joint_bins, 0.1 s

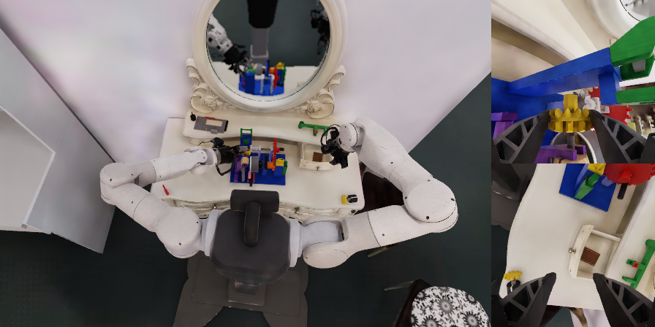R joints 77 -36 -83 -112 34 4 56, 387 -307 232, 19 10 -98, 94 28 21, 46. L joints 5 -30 26 -109 -145 2 0, 454 49 116, 50 -73 -47, -2 -55 83, 45. Camera -199 12 1242, 47 2 -88, 6 -100 1

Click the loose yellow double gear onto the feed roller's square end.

128 128 128 128 128 128 128 144 128 128 128 128 128 128 128 0
